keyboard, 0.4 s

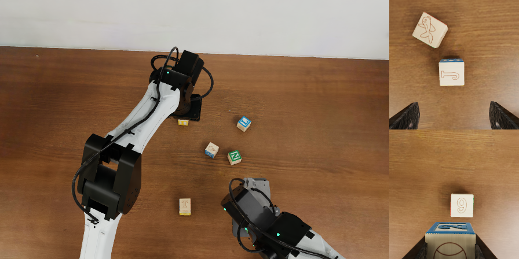R 140 801 157, 0 91 42, 100 0 0, 30. L -28 815 441, 5 97 25, 99 -2 -12, 61. Camera 906, 1 90 43, 100 -1 0

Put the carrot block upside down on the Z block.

R> a1 f12 w4 x13 L> f12 w3 x1
